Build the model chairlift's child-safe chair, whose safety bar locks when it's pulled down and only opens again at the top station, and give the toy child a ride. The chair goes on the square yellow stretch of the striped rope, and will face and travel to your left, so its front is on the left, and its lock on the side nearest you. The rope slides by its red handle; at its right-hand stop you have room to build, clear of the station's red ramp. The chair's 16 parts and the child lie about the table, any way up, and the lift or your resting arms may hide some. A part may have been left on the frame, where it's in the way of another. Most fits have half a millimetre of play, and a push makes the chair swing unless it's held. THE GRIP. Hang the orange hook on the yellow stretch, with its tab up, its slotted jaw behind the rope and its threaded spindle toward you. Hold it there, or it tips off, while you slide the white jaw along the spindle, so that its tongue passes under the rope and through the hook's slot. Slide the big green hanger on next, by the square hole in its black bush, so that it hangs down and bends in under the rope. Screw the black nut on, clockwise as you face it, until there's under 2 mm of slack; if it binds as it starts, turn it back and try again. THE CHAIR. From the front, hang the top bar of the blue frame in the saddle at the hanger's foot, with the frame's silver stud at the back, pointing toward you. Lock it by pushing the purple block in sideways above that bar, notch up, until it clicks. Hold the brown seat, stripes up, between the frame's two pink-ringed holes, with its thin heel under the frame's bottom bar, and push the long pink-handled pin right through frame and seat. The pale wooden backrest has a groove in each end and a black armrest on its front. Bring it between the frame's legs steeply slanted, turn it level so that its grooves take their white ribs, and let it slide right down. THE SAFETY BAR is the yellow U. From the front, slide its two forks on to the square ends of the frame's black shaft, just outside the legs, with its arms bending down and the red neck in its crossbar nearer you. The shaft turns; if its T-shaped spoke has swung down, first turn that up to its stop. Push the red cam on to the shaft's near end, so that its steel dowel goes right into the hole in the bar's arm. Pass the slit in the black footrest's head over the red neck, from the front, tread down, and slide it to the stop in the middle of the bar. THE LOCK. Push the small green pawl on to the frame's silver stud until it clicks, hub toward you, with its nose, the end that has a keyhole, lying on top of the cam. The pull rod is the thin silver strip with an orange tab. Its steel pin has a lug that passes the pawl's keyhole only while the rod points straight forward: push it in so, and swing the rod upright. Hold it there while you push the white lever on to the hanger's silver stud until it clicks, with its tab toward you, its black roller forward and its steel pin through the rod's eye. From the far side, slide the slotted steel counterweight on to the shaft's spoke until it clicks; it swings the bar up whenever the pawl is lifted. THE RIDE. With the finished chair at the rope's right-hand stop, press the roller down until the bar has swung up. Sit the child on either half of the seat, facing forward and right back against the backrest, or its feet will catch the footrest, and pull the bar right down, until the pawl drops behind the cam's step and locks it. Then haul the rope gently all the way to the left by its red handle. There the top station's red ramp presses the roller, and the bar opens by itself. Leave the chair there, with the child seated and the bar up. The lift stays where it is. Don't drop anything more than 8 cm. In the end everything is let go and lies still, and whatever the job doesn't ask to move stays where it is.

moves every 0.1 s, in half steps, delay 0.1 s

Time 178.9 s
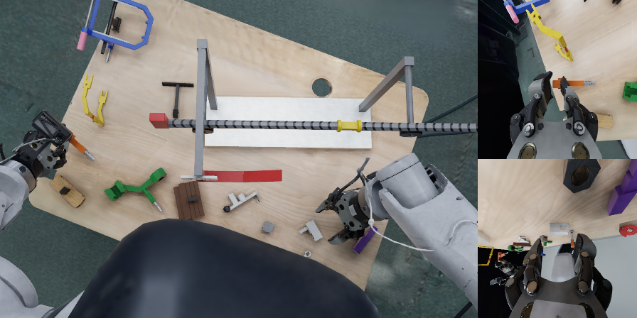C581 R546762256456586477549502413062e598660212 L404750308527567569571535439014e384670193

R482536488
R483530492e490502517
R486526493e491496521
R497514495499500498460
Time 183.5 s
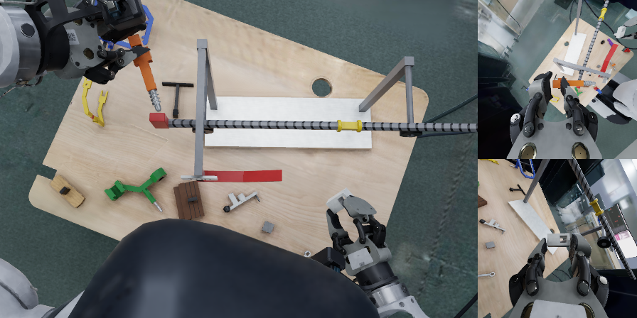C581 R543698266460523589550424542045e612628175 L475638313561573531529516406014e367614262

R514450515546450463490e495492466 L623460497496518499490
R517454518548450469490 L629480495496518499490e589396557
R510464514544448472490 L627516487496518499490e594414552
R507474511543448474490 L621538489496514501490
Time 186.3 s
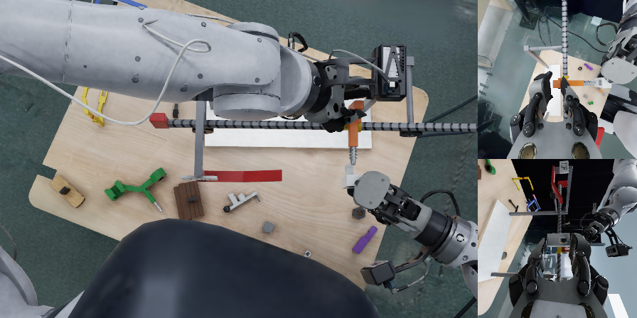C581 R544684271413503549499400504045e613627185 L547673301569572507501509400014e429598295

L498510494
L499510498
L499510498
L499510498
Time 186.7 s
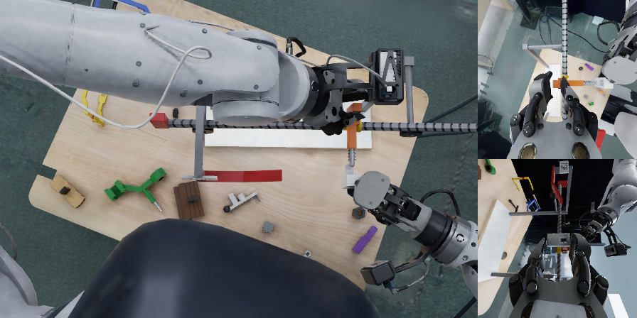C581 R544684271413503549499400504045e613627185 L547675300569572507501509400014e429598295

L499508496
L500504494
L500502492
L500502492
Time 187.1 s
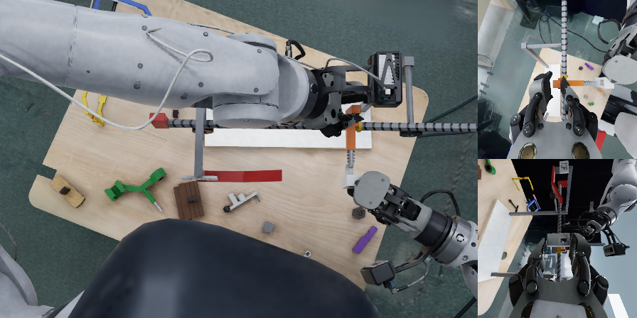C581 R544684271413503549499400504045e613627185 L547676299569572507501509400014e429599295

L500502494
hold
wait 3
R499502504504500501490
R499506511511502501490
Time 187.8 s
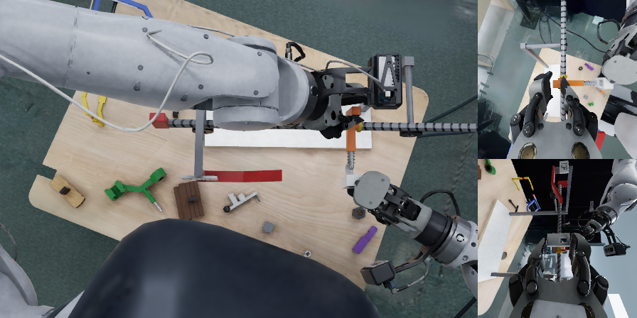C581 R545684271413503550499400503045e613627185 L547676299569572507501509400014e429599295

R497508513511502501490
R496508507
R497502503e501512496
Re501510489
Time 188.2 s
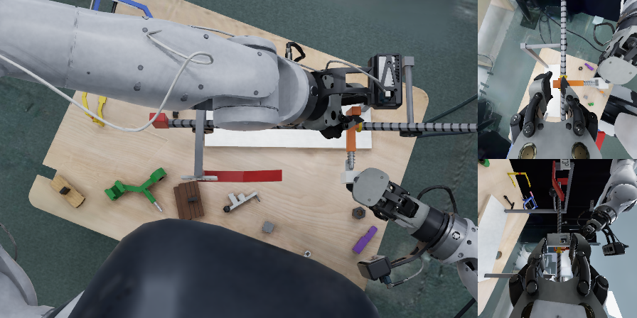C581 R544685273413500550499400499045e612628188 L547676299569572507501509400014e429599295

hold
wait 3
R501500502
R500502506
R501502510
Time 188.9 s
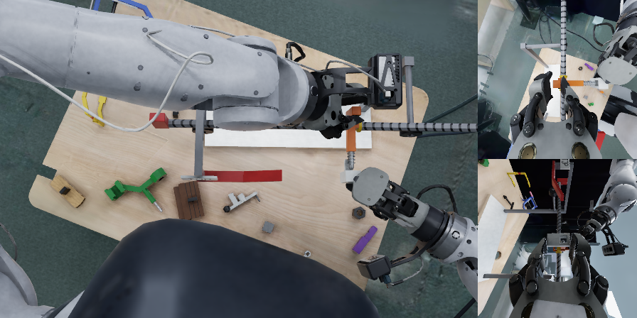C581 R544685273414500550499400499045e612629187 L547676299569572507501509400014e429599295

R501500510
R501498510e501514496
R499498511e500516494
R503498512
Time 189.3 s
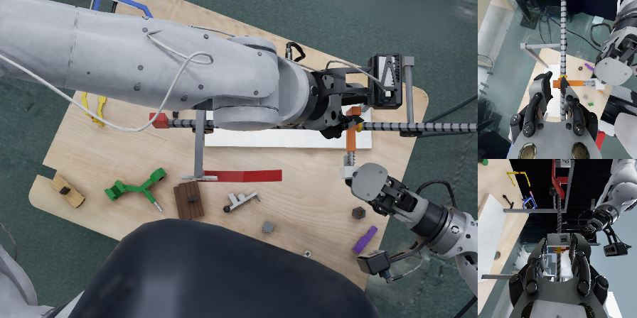C581 R544685275414500550499400498044e612630188 L547676299569572507501509400014e429599295

R503500510
R501500512
R499500513
R500500515
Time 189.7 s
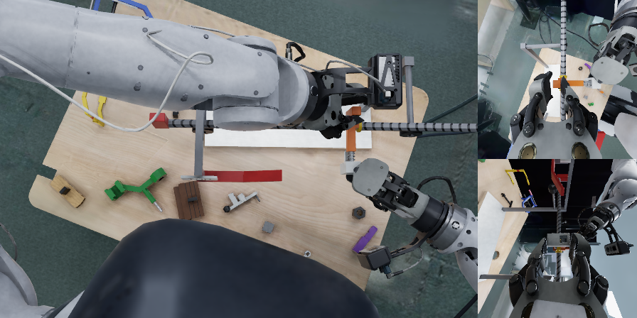C581 R544685277414500550499400498044e612631189 L547676299569572507501509400014e429599295

R500500515e501512502
R500500508e499512496
hold
hold
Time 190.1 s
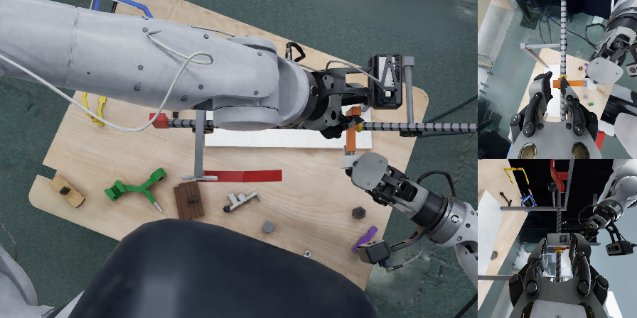C581 R544685279414500550500400498044e612632189 L547676299569572507501509400014e429599295

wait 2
R499498504498502501490
R500498506496504499490
R498498507
R500496506
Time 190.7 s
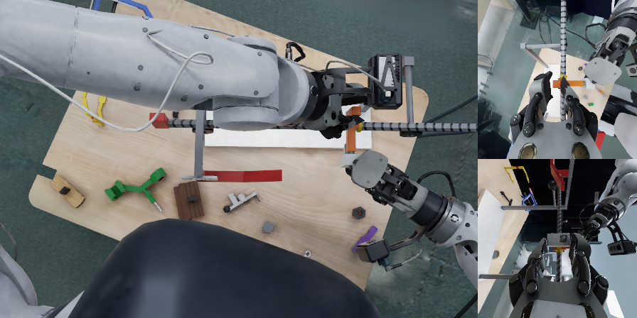C581 R544685280415501552499400500044e612632189 L547676299569572507501509400014e429599295

R499498504
R500498506
R498498507
R498498507
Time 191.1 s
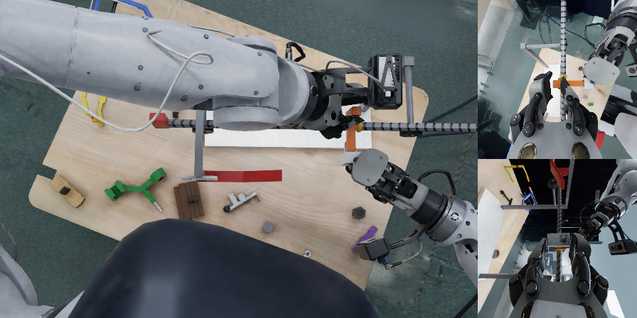C581 R544685281414501552499400500044e612632189 L547676299569572507501509400014e429599295

R500498506e499512498
R500498506e499512498
R500498506
R500498506
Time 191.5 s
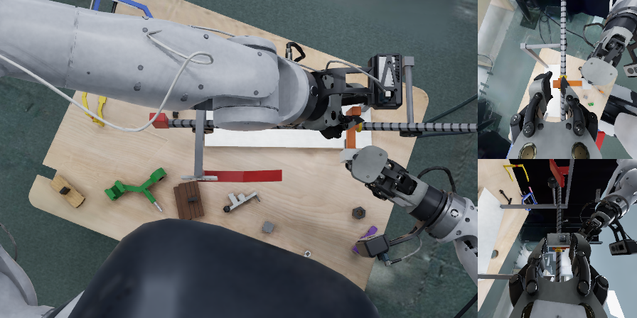C581 R544684282414501552499400500044e612633189 L547676299569572507501509400014e429599295

R500498506
hold
hold
hold
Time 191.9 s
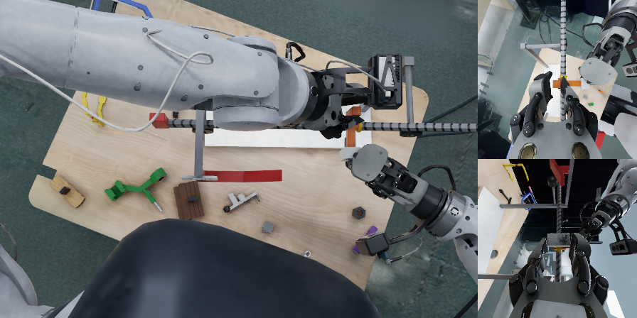C581 R544684282414501552499400501044e612634190 L547676299569572507501509400014e429599295

hold
R499498511 L499500498
R499498521502500501490 L499500496
R500496525 L499500496
R500496523503500503490
R499496519
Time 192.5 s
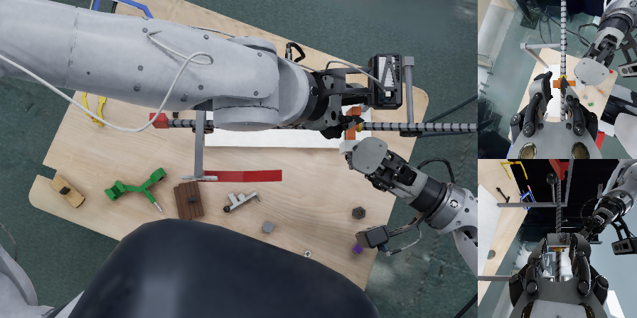C581 R544684286414500551500400500044e612634193 L547676299569572508501509400014e429599295

R500498515504500501490
R501498510508500498490
R500498508500504500490e500512492
R498496507491506504490e502510483
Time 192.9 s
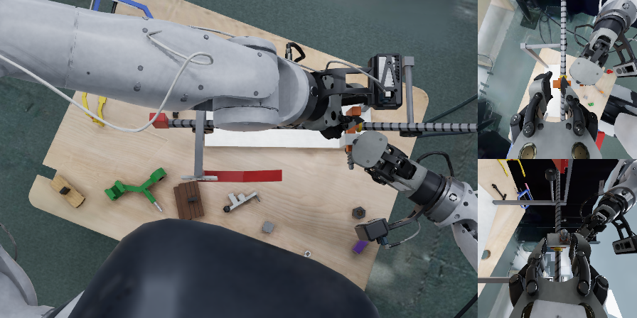C581 R544684288414499552500400498044e611635195 L547676299569572507501509400014e429599295

R500496508492500502490
R502498506498490499490
R500498508506496500490
R501498512511504503490
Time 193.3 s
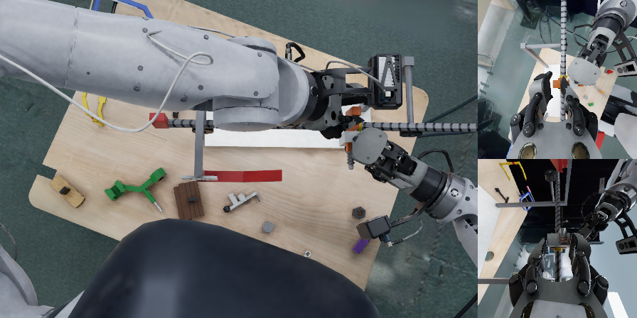C581 R544684289413499550501400500044e611636195 L547676299569572508502509400014e429599295

R501498510504506501490
R501498512497504497490
R501496512
R501498510
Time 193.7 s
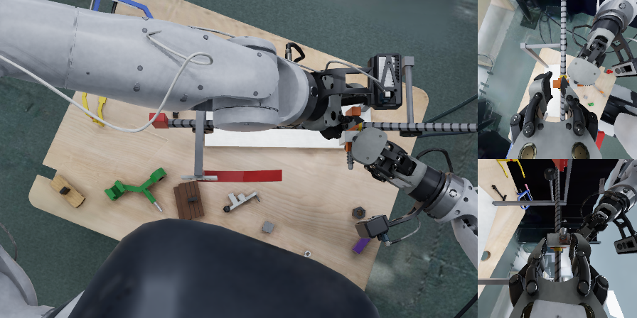C581 R544684289414499551500400499044e611636196 L547676299569572508502509400014e429599295

R501498510 L501500496
R503498510 L501500496
R503498510 L501500496
R501498510 L501500496
R501498510 L501500496
R503498510 L501500496
R503498510 L501500496
R501498510 L501500496
R501498510 L501500496
R503498510 L501500496
R503498510 L501500496
R501498510504502499490 L500500494
R501498512512502497490 L500500494
R501498512507508496490 L500500494
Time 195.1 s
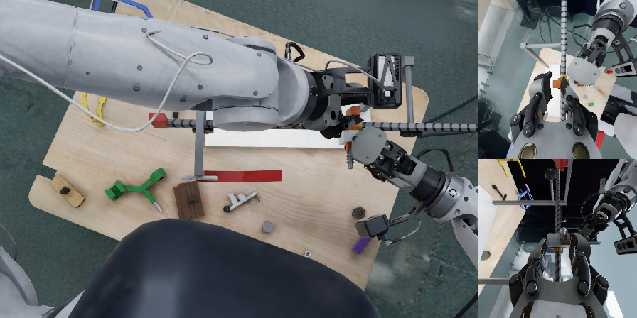C581 R544684289414498550499400495045e611636195 L547676299569572508502509400014e429599295

R501498510499512496490 L500500494
R500496508488510503490 L500500494
R502496506484504510490 L500500494
R502496506486498510490 L502500491
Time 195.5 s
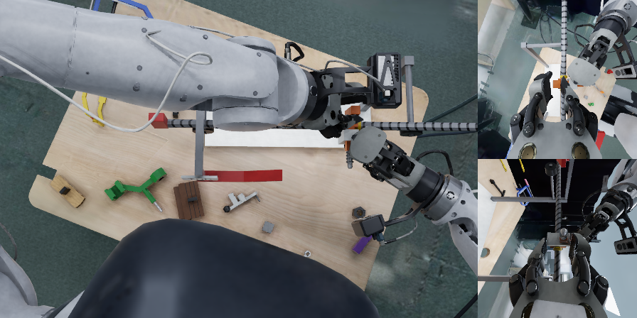C581 R544684289416500554501400501045e611636194 L547676300569572508502509400015e429599295

R502498506491494506490e498510507 L502500491
R502498506499490498490e498508509 L502500491
R504498507506490490490 L501500489
R504498507512494491490 L501500489
